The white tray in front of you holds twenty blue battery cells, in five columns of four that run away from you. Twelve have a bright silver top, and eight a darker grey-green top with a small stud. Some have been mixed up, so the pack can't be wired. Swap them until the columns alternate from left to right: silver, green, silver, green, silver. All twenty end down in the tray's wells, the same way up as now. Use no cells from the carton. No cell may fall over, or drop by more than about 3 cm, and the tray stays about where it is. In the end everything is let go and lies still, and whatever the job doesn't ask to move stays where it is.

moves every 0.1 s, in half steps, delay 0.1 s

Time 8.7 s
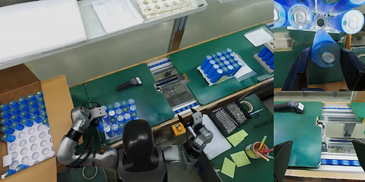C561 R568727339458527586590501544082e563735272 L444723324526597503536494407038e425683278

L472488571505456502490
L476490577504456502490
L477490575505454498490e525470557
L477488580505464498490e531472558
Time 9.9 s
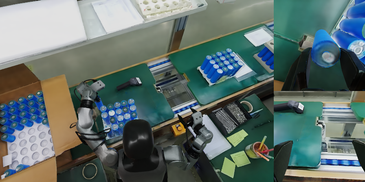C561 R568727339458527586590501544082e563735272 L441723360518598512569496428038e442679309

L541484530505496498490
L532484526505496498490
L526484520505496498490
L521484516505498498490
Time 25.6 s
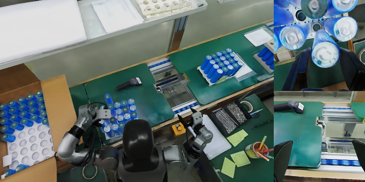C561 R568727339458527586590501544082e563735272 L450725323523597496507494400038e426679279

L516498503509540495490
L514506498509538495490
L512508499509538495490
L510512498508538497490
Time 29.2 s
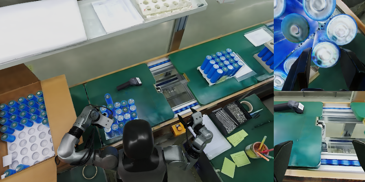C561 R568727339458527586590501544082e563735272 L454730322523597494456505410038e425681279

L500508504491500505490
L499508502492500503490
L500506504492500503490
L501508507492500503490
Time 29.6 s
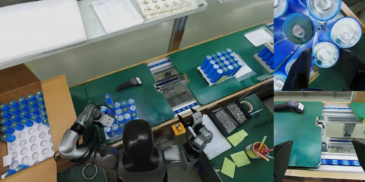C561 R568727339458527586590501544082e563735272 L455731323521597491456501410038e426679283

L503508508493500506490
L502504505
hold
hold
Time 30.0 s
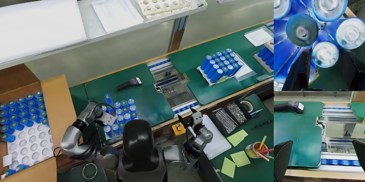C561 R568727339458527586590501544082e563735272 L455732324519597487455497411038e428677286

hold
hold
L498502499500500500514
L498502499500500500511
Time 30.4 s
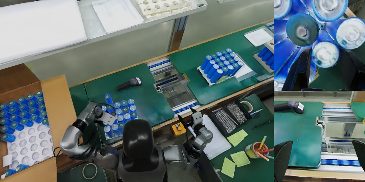C561 R568727339458527586590501544082e563735272 L455732324519597487456497410039e428677286

L498502499500500500507
hold
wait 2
L498482499
L500464500
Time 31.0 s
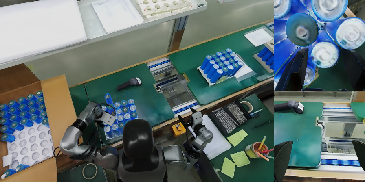C561 R568727339458527586590501544082e563735272 L455732324519597487456497410047e428677286

L513452499498494495500
L532452497498490490500
L556466492494492489500
L569478487494498489500
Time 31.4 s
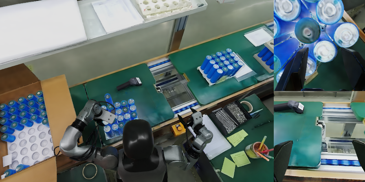C561 R568727339458527586590501544082e563735272 L458726324522597486459497409047e428676286

L568488489494502489500
L557490491499502488500
L537492495499502493500
L528498495498504495500
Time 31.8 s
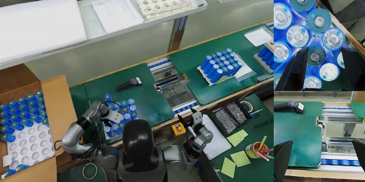C561 R568727339458527586590501544082e563735272 L468724322528595483459496409047e430673288

L528500497500508496500
L528502495498508495500
L524502495498508495500
L521502496500508496500
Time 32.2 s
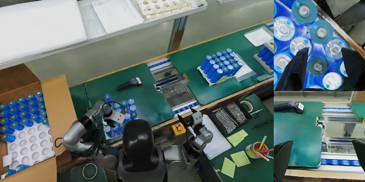C561 R568727339458527586590501544082e563735272 L472725322529594481456495410047e432672290

L521502496501508494500
L521502496500508496500
L521502496500506496500
L514498498
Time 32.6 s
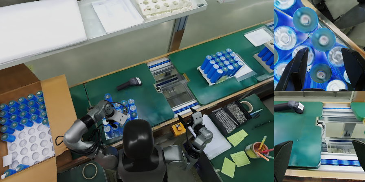C561 R568727339458527586590501544082e563735272 L475726321530593479452496412047e432672292

L508498497
L505498498
L505498498
L504496500
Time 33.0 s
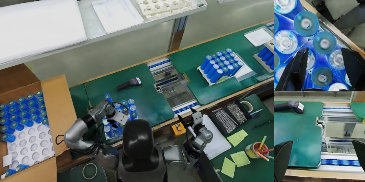C561 R568727339458527586590501544082e563735272 L476726321530593479451496413047e433672293

L503496499
hold
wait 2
L505516498
L511532496
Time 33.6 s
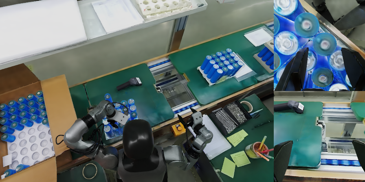C561 R568727339458527586590501544082e563735272 L476726321531593479451497413047e433672293

L512540492
L510538493
L504526495
L499516497
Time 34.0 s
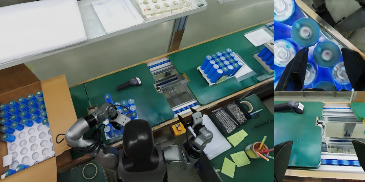C561 R568727339458527586590501544082e563735272 L479731320532592479451497413047e433672294

L496508500499500502475
L496506500499500502475
L495506502499500502486
L496506500499500502486
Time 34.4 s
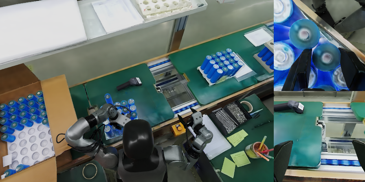C561 R568727339458527586590501544082e563735272 L479732319532592479451497413038e434673295

L495504502499500502486
L496490500
L496474500
L497454501499486502490
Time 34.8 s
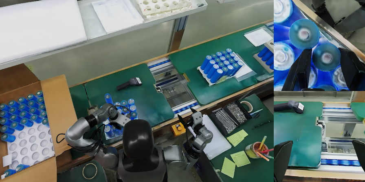C561 R568727339458527586590501544082e563735272 L479732320532592478450497413038e434672295

L502440501500476500490
L507430499501466498490
L508426497499462497490
L506424496499460497490
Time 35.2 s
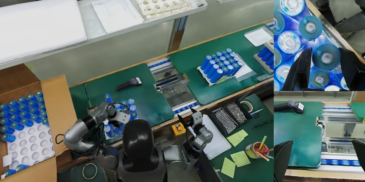C561 R568727339458527586590501544082e563735272 L478723321532593485465497406038e433670291

L506422496498458495490
L505420498500458496490
L507420499500458496490e506488492
L507422499500458496490e510488498
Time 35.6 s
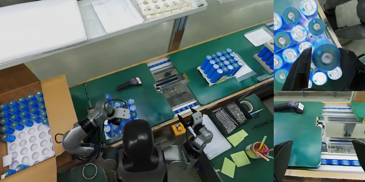C561 R568727339458527586590501544082e563735272 L478710321535594493490497401038e435665287

L507420499500458496490
L506418501502460496490
L504422500502462495490
L503448499501476494490
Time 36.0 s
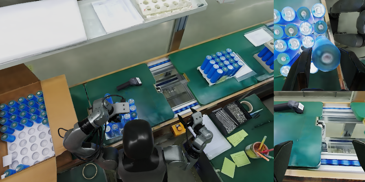C561 R568727339458527586590501544082e563735272 L478698322535594502515497401038e437662286

L503472497501490494490e503498503
L498488505502492496490e496506509
L491490516505488498490
L475488531505478498490
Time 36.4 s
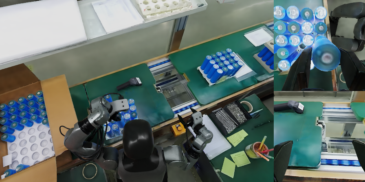C561 R568727339458527586590501544082e563735272 L478694322536593504525495403038e439661287

L465490543503470497490
L456492553503462499490
L457492551503464499490
L469492534503476499490
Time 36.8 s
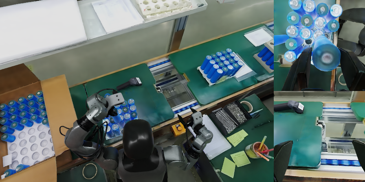C561 R568727339458527586590501544082e563735272 L472694329534593512542496409038e439661288

L474492528503486499490
L480492526501494498490
L481492527
L484490521
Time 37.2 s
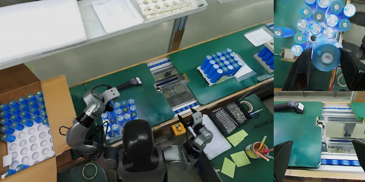C561 R568727339458527586590501544082e563735272 L466694335533593514551495414038e439662290

L488490517505500498490
L489490515
L492492514
L492492514
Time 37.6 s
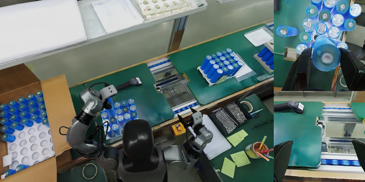C561 R568727339458527586590501544082e563735272 L464694338533593515552496415038e440662291

L492490514503500499490
L496490509
L500490504
L502492501
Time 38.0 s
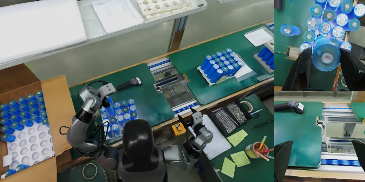C561 R568727339458527586590501544082e563735272 L462694340532593516553496415038e440662292

L504490500
L504490500
L504490500
L503492499
L503494499
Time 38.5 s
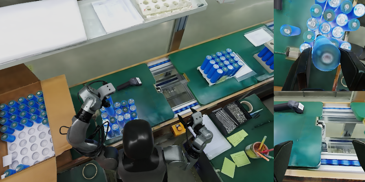C561 R568727339458527586590501544082e563735272 L462694340533593516553496415038e440662292

L503494499
L502496501
hold
hold
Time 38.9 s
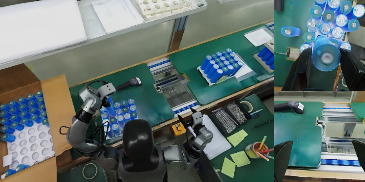C561 R568727339458527586590501544082e563735272 L462693340533593516552496415038e440662292

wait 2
L505506502498502505490
L510512502493506510490
L508520501494508508490
L502526501497510503490
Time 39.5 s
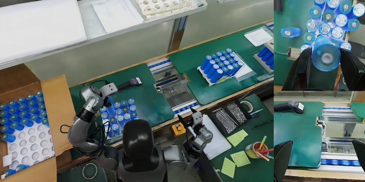C561 R568727339458527586590501544082e563735272 L464694340530594514550497413038e441662292

L498530499497512501490
L501528498498514499490
L503536497498520499490
L503544497498524499490
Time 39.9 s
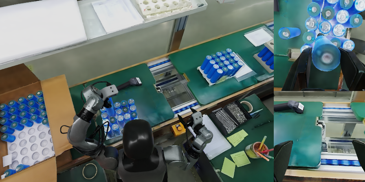C561 R568727339458527586590501544082e563735272 L463698340530595512544497410038e439664293

L502556495499534497490
L500562491503540497490
L500558491503544497490e476524489
L504550491505546498490e484518493
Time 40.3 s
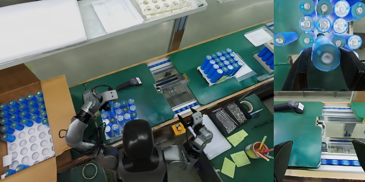C561 R568727339458527586590501544082e563735272 L462708339533594506526497404038e435668293

L503544493503544499490
L502542490503544499490
L500540491503544499490
L499538493505544498490
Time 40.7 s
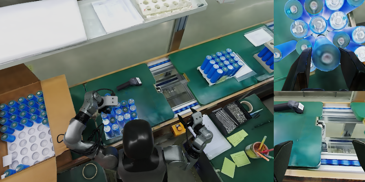C561 R568727339458527586590501544082e563735272 L463715338534594500501500400038e433671292

L499538493505544498490
L499536493508542497490
L499534493508540497490
L501530494508536497490
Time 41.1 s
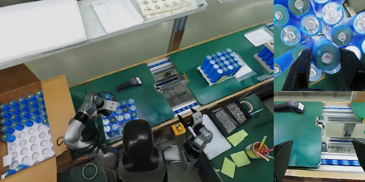C561 R568727339458527586590501544082e563735272 L462722336534594494475503403038e431675293

L502524496505528498490
L502520496503520497490
L502518496503512499490
L503518497501510498490
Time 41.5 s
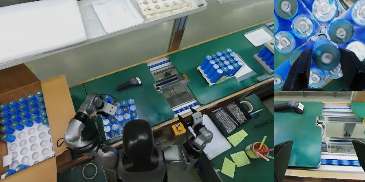C561 R568727339458527586590501544082e563735272 L461726336532594492459506409038e431677293

L503520499501510498490
L503520499502510496490
L503514499502508496490
L504508500e504494502
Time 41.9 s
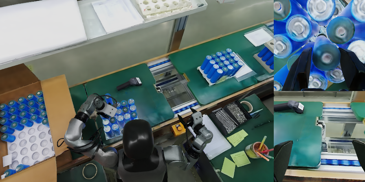C561 R568727339458527586590501544082e563735272 L461729336531594491453507412038e431677294

L504504500e504492502
L504500500
L504500500498496495490
L505500498
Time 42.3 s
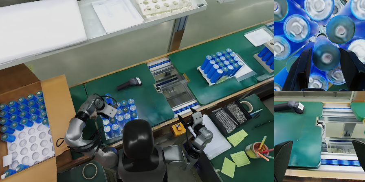C561 R568727339458527586590501544082e563735272 L461729336531595491452507413038e431677295

L504500500
hold
hold
hold
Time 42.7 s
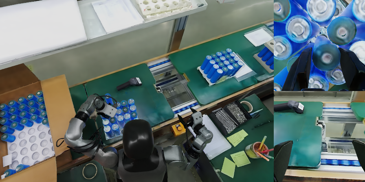C561 R568727339458527586590501544082e563735272 L462729336533594491453508412038e431677294

hold
L503504497502500501490
L505508498503500499490
L502506495
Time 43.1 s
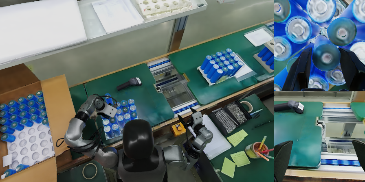C561 R568727339458527586590501544082e563735272 L462730336533594491453508412038e431677294

L497502497
L496502494
L495502491
L495502491498502504490
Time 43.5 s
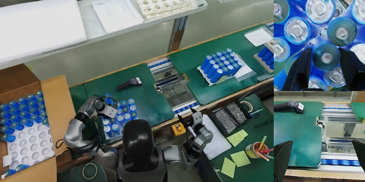C561 R568727339458527586590501544082e563735272 L462730335534594492454510412038e431677293

L495502491496502505490
L494502493495502506490
L494500493493502506490
L496500494490502507490
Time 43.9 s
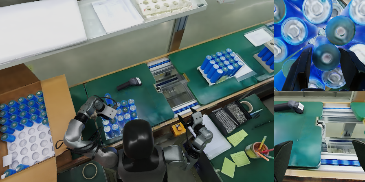C561 R568727339458527586590501544082e563735272 L462730334533594491454508412038e430677293

L496500494488502508490
L498502495489502506490
L497504497489500506490
L498508499489500504490
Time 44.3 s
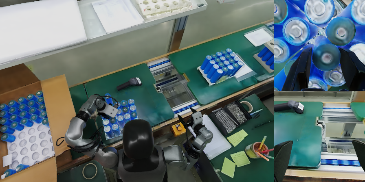C561 R568727339458527586590501544082e563735272 L462730335531594488453504412038e432676295

L500508504491500505490
L499508502491500505490
L500506504494502504490
L502506505492500503490
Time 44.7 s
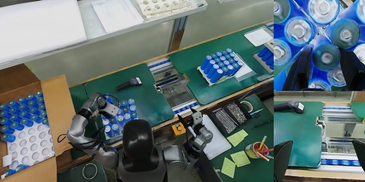C561 R568727339458527586590501544082e563735272 L463731336529594485453500412038e434676298

L503506508494500504490
L500504504
Le508492506
Le507492503
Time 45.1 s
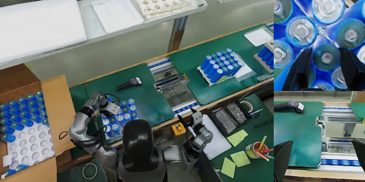C561 R568727339458527586590501544082e563735272 L463732337527594482453497412038e435676301

hold
hold
hold
hold
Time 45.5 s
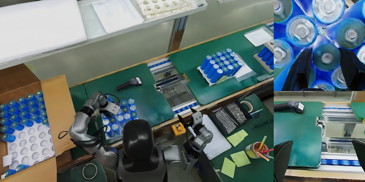C561 R568727339458527586590501544082e563735272 L463732337527594482453497412038e436676301

L500500500499500502514
L500500500499500502511
L500500500500500500507
hold
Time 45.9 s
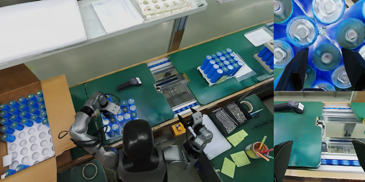C561 R568727339458527586590501544082e563735272 L463732337527595482452496412047e436675301

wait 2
L500484500
L500468500
L501458487501498503500
L505460474
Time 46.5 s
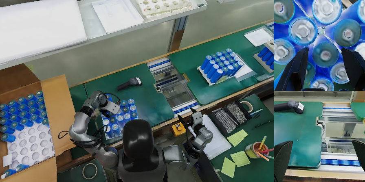C561 R568727339458527586590501544082e563735272 L463729337527595482453497412047e436674300

L512476448500500504500
L513492438499500506500
L510502439499500508500
L508506449499500508500
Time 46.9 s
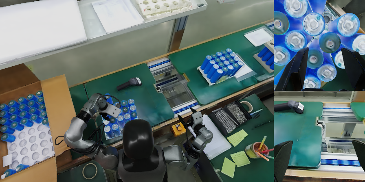C561 R568727339458527586590501544082e563735272 L465723329527595484454498411047e433672293

L503508469499502506500
L500512476499502506500
L501514478499504506500
L501512478502504505500
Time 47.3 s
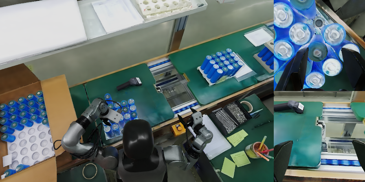C561 R568727339458527586590501544082e563735272 L466723323525596484453497412047e431672288

L502510481
L501510483
L500510485500502504500
L500510485
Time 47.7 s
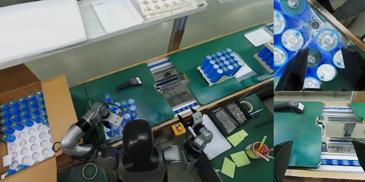C561 R568727339458527586590501544082e563735272 L467724320524596484452497412047e430673286

L499510487
L499508493
L497506497
L498504499
